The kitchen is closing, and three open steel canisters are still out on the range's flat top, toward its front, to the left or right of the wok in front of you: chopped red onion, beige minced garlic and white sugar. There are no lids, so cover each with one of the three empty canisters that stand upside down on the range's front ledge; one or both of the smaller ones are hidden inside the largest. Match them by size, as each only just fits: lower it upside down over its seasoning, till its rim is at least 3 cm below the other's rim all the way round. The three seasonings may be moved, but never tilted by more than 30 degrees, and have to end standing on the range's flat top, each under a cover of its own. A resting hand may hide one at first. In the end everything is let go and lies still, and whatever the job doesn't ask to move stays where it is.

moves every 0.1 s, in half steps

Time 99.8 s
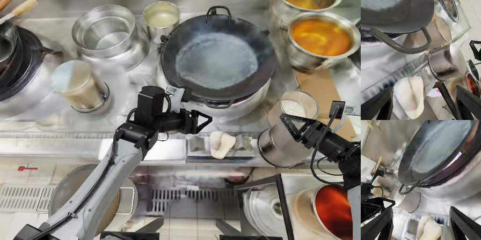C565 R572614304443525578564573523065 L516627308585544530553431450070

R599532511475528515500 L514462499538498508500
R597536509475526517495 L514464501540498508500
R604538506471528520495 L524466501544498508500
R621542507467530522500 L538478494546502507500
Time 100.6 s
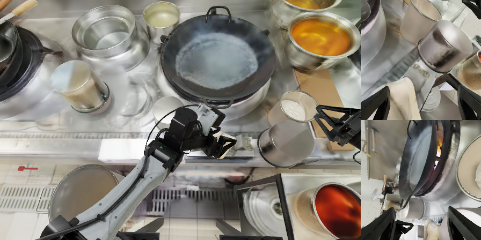C565 R595615308446527580545589500060 L535636297587543525545453424076

R595578487465524520495 L549504509543502510500
R587580483465524518500 L545500512543502510500
R581590478463522518500 L549494511544502508506
R575596472459522518500 L553488513546502507506
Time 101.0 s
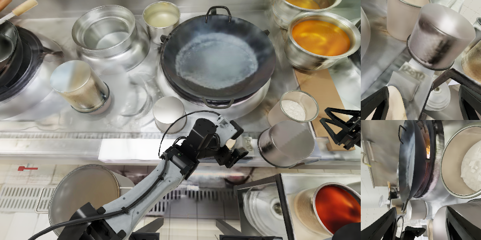C565 R603621308446529579533594488057 L546643291587544522539467414080

R571598472461522516500 L549484515542502506500
R566608466459522516495 L553480517544502506500
R560616459455522516495 L559466523548504501500
R556612459455520516500 L558452527546502497500
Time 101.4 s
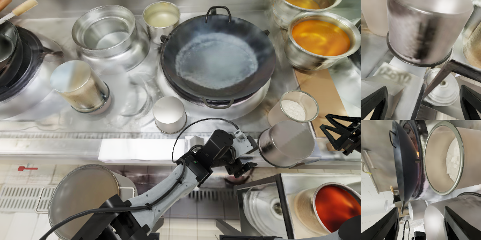C565 R608629306447532578522595477053 L555651285586548518531481407081

R546614457457518514500 L558446535544500494505
R536612458458518510500 L552446543540496492505
R530604458462516508500 L545446546534494492500
R518606459464516510500 L535450550528490490500
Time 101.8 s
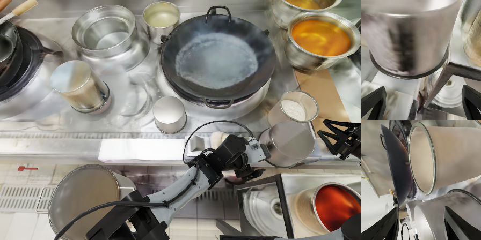C565 R610636304448535578519594471053 L563654283586548518524492403086

R514602461466514508500 L527454553521488489500
R510598461466514508500 L523458555519486489500
R510586463468512506500 L519462553516486491500
R510578463470512506500 L513460549514486491500
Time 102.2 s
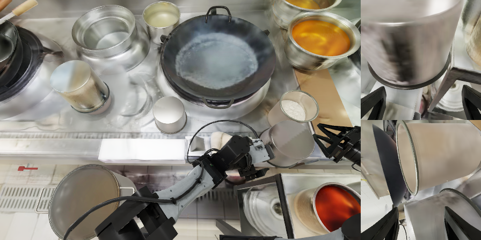C565 R609641303448536577517593468053 L566655284587546519523496403086

R510574465472512504500 L511464547512484491500
R508574466472512504500 L511468547510484491500
R506572466472512504500 L511474547510484493500
R506568464472512504500 L511478547508484494500
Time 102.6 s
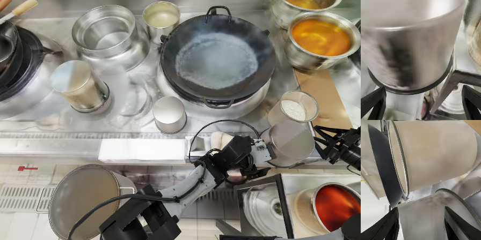C565 R608645303448536577515593468053 L568655285587544520523498403086

R508562466472512504500 L506478546506484494500
R510554467474510501500 L502478544504484494500
R512550467474510499500 L500478542504484496500
R512550469476510499500 L500476542504484496500
R512550469476510499500 L500476542504484496500
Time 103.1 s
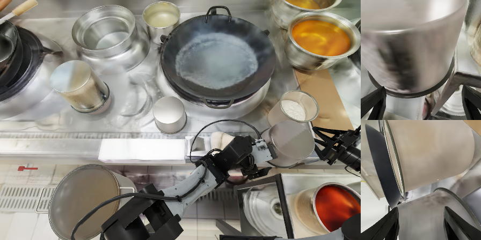C565 R608646302448536577514593466053 L569655285587544521524499403086

R512550467476510499500 L500476542504486494500
R513542473478508499500 L498476536502486496500
R515530479482508497500 L497478526502490496500
R511520485488506497500 L497478522504492496500
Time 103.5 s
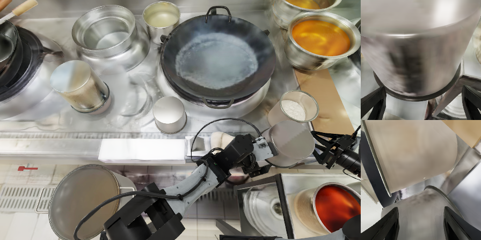C565 R608651300449542576513590459053 L569655287586544524528499404086

R505514490492504498500 L499478516504496496500
R502504496 L499480512504498496500
L500480508
R502496500 L502484502
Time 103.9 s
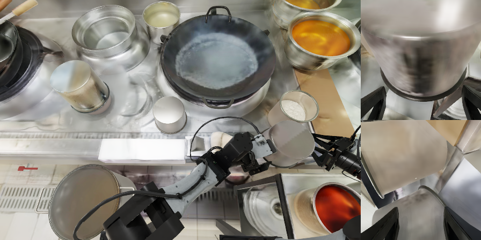C565 R609653299450544575512589456053 L569654289586544527530499405086

R500494502 L504486500
R500494502 L504486498
R500494500 L502488498
L502490498
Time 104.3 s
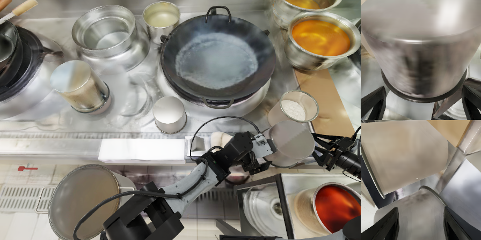C565 R609652299451544575513589456053 L569654290586543527530499405086

L502490498
L502490498
L502490498
L502492498
L502492498
L500492498
L500492498
L500494498
L500494500
L500494500
L500494500
L500494500
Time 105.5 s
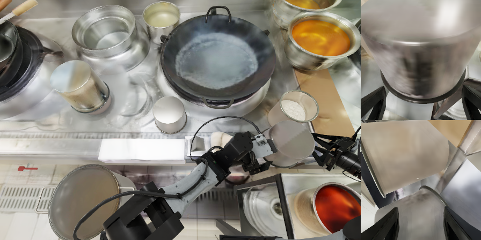C565 R609652299451544575513589457053 L569653289587543526529499404086

L500494500
L500496500
hold
hold
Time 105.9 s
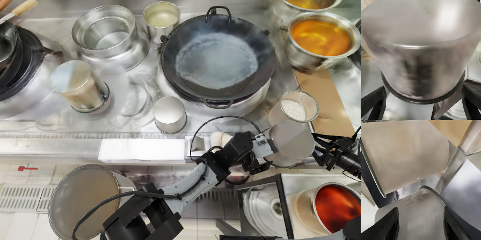C565 R609652299451544575513589457053 L569653289587542526529500404086

hold
R472498500500498502500 L528494498502502496500
R442494497498496504500 L556490499502504494500
R432494494495496512500 L556482493505506488500
R434494500493494522500 L543504480503508490500
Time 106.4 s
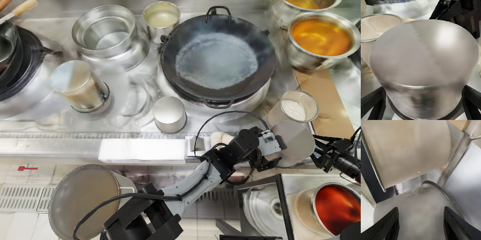C565 R606651297452544576513589456052 L573645291590535527528502404086

R426500498490490533500 L537506472503510490495
R408498497488484541500 L540492464505512486494
R412498501494482534500 L538490466503512488493
R414500511500480528500 L536490470503510488490
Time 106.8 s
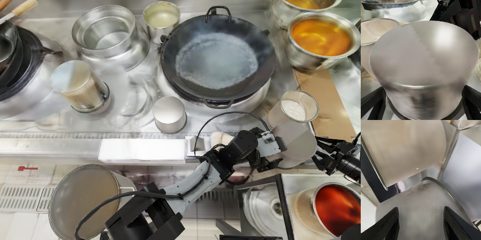C565 R606650295452545575506587452052 L574645290591532525526503403086

R415500513501480526500 L534486470503508488490
R415498513503480526500 L534482470505508486490
R415490513503482524500 L532472468505508484504
R416482511505482524500 L530462466505508480500
